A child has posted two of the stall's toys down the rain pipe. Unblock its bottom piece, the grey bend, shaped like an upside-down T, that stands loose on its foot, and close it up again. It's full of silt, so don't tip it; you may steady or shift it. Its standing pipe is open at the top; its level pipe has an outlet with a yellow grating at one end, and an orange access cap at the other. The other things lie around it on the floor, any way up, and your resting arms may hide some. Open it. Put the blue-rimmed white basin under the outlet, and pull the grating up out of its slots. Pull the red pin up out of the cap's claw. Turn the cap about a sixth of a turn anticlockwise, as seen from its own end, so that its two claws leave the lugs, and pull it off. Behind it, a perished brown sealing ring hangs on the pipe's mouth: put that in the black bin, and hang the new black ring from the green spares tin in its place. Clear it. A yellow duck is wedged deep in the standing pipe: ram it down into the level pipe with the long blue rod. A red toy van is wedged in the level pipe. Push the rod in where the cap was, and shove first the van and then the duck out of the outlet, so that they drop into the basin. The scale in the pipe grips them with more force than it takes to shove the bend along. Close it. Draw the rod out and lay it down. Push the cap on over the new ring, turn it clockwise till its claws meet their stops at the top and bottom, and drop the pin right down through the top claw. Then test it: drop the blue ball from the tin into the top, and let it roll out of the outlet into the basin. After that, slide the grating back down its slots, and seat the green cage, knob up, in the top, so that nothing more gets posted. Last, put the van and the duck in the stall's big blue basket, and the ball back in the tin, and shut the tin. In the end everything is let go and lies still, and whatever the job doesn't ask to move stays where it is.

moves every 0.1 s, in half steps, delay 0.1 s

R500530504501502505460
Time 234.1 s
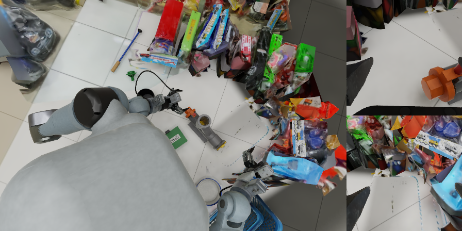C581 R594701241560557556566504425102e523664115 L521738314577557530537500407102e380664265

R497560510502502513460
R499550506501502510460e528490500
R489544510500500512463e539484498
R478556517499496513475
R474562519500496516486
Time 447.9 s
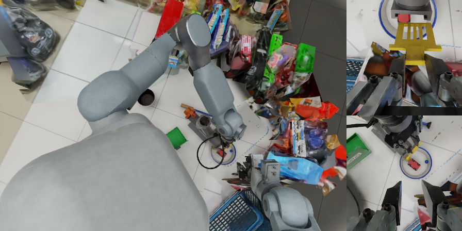C581 R565690230495597524600505499027e557551154 L572743251525593472568504574024e510630339

L492498505505508499490
L493502503
L496502500
hold
hold
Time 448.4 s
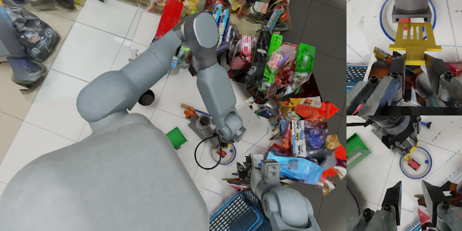C581 R565690230495597524600505499027e557551154 L571743251524594474571501570024e514623336

hold
L498508499497500505490
L497514498496498507490
L503512502
L498514499498500503490e517480484
L498514499e520476482
L505510508
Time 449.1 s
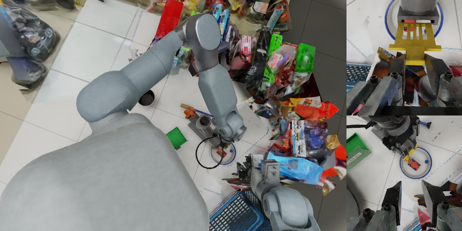C581 R565690230495597524600505499027e557551154 L570745250520593471571506570024e515622335

L503512507
L500516504
L497516505
L494514506e507496492
L493512508e507494492
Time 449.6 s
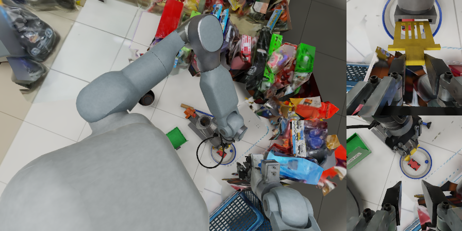C581 R565690230495597524600505499027e557551154 L571746250521593471571506570024e517621334

L493512508
L493512508
L493512508
L490512508
L490512508
L493512508
L491512506
L490512508
L490512508
L490512508
L491512506
L491502506
L493492508
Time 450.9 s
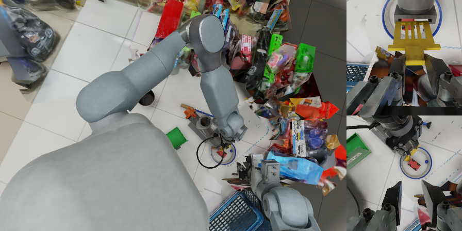C581 R565690230495597524600505499027e557551154 L571746250521593471571506570024e517619333

L496488507
L501484505
L504490505
L502494501
hold
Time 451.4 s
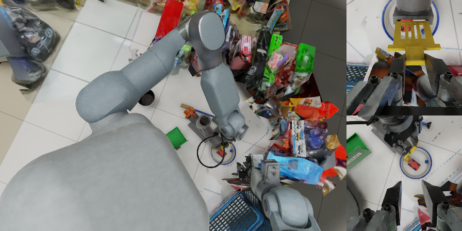C581 R565690230495597524600505499027e557551154 L571744252521594472571506570024e517618334

hold
L499502497500500496490
L499504497502500492490
L496506495501502491490
L493508496501502491490
L493506500
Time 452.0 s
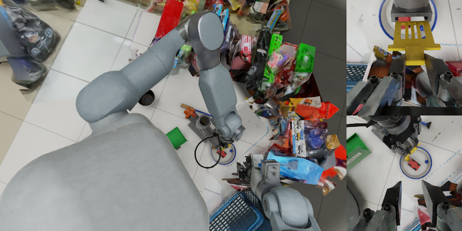C581 R565690230495597524600505499027e557551154 L571744251526593473571501570024e516618334

L492504498
hold
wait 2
L499506502
L499508502
L499510502
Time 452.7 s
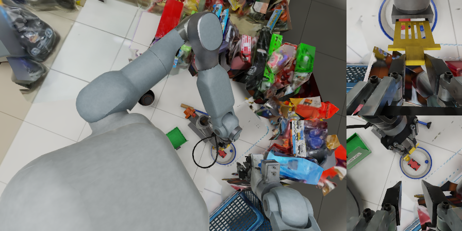C581 R565690230495597524600505499027e557551154 L570745251527592473572500570024e516619335

L501510503
L502510501
L502510501
L500506500
hold
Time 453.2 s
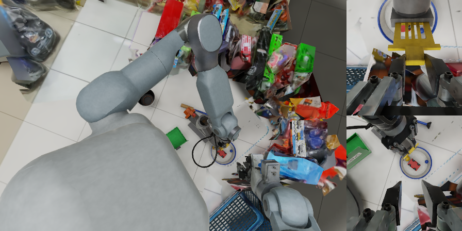C581 R565690230495597524600505499027e557551154 L570747252527592473571500570024e516621334

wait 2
L501510498
L501520498
L500530500
L499534502
L499534502
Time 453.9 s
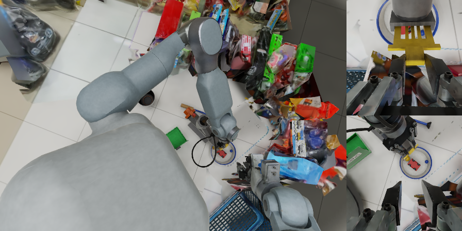C581 R565690230495597524600505499027e557551154 L570751251527592473571500570024e517623334

L499530502e492532502
L499524502e490532505
L500512500
L503508499
L502512501
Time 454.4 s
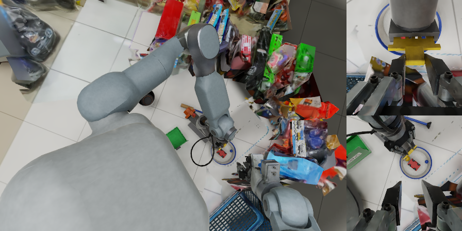C581 R565690230495597524600505499027e557551154 L570757252527592473571500570024e516629333

L502514501
L500516500
L500516500e492520502
L500510500e490518505
hold
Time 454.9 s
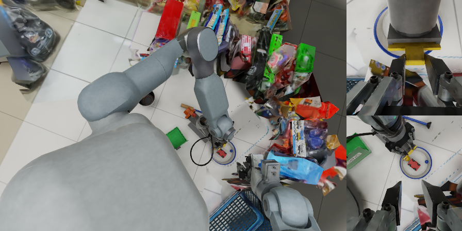C581 R565690230495597524600505499027e557551154 L570761252527592473572500570024e515632333

hold
hold
hold
L502498501498500499517
L502498501498500499517
L500500500500500500515
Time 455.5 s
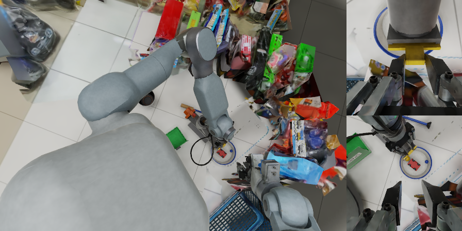C581 R565690230495597524600505499027e557551154 L570761252527592473571500570030e515633333

L499500497500500500505
hold
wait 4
L501472498
L502444497
L503422502
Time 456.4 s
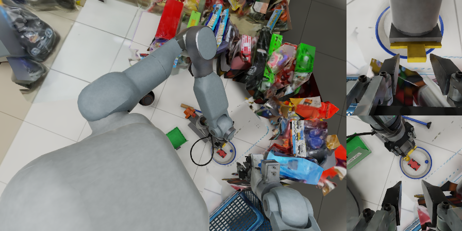C581 R565690230495597524600505499027e557551154 L569760252526592472571500570039e514633334

L500418507497500498500
L476424537488492497500
L455430564480486498500
L439438578478482498500e383450586
L436438576476484497500e369454578
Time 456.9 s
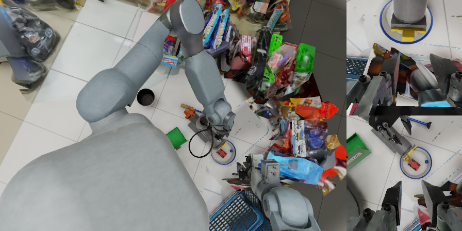C581 R565690230495597524600505499027e557551154 L565739260531589466566506575039e500621347

L441452567481486500500
L451466557484484500500
L458468547485486498500
L468482534490490501500
L468484534490490501500
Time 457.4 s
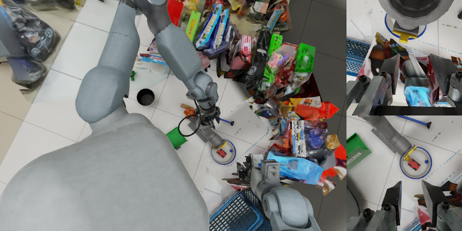C581 R565690230495597524600505499027e557551154 L553729275537582457555518581039e471614360

L460482543488484500500
L451484557487480502500
L467488531490488501500e420506505
L468492534490486501500e418510500
L456492541487482502500
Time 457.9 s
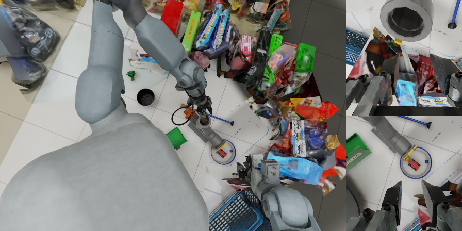C581 R565690230495597524600505499027e557551154 L544725286543578455545526586039e451613363

L450496556487478502500
L466498533492486502500
L467504531493486503500
L457508540491482504500
L447514552490476505500
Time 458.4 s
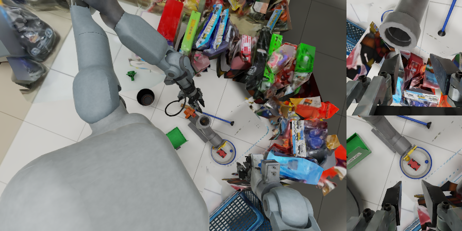C581 R565690230495597524600505499027e557551154 L534725296548575455531534589039e431614360

L469510533493484503500
L468514530493486503500
L457518540491480506500
L445528553492476509500
L465516530495486504500
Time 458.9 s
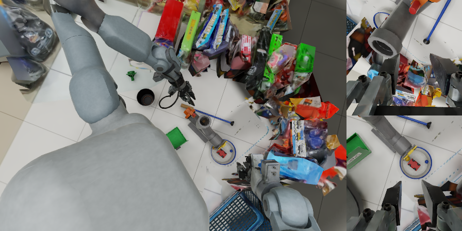C581 R565690230495597524600505499027e557551154 L524728306553574458514541590039e415615355

L464520529495486504500
L455524536493480508500
L442534546492476509500
L461522530494486506500
L459524529496484507500
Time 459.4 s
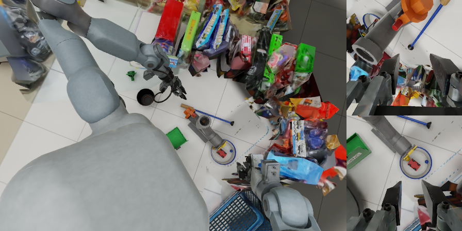C581 R565690230495597524600505499027e557551154 L514733314555575463497546589039e405615349

L453526535496480507500
L440534541495478509500e474488482
L460524527497484505500e489486491
L457522528497484505500
L450526533496480507500
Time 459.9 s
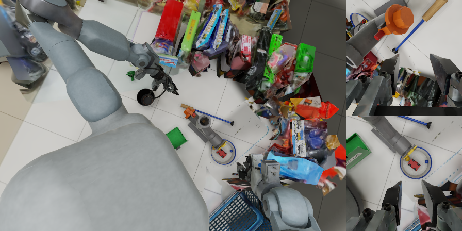C581 R565690230495597524600505499027e557551154 L503739322557576468482549585039e399613345

L439534540496478507500
L455524524497486505500
L452522522497484505500
L445522525498480503500
L430530530497476505500
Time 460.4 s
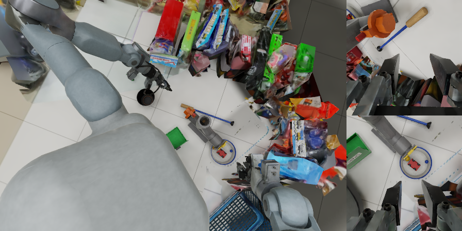C581 R565690230495597524600505499027e557551154 L492744329558578476466550580039e395611342

L451522519497484505500e496488495
L450518517498484503500e496484495
L443516521498480499500
L426522523497476501500
L442520514499484502500
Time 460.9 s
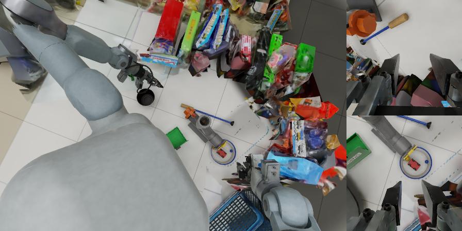C581 R565690230495597524600505499027e557551154 L479749335561578485452551571039e391608338

L446516512500484500500
L439516517501478498500
L421524518499476502500
L445518509499484502500e505494503
L450520514500484500500e512498512
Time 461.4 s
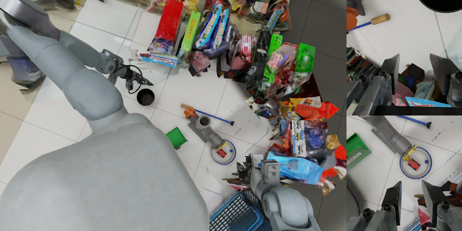C581 R565690230495597524600505499027e557551154 L465753339563578496440552562039e389607335

L442524514500480500500
L424532517501476503500
L450522509499484502500
L453528512501486503500
L452534522502480501500
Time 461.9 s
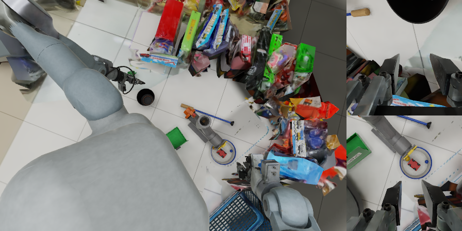C581 R565690230495597524600505499027e557551154 L452759343563578507431551550039e390608337

L436542520501476503500e525530524
L456528511501486503500e513520513
L461530511500488504500
L454538521500478504500
L443548524500474504500
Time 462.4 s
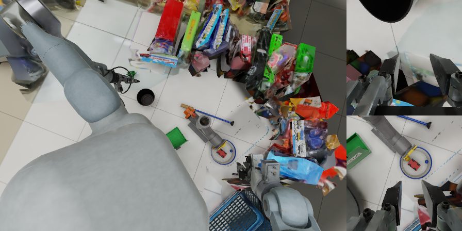C581 R565690230495597524600505499027e557551154 L441767348559579518422550538039e392615339

L465532516499484502500e443532435
L470532519501484503500e445536429
L466538533502478504500
L466540529501480503500
L470534519501484503500e470540445
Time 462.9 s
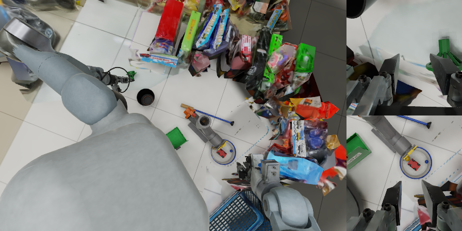C581 R565690230495597524600505499027e557551154 L431777354552581528415547523039e381624325

L473530514501486503500e469536439
L481522516500486500500
L490516517500492500500
L490514513501494503500
L488516504499494502500e484522460
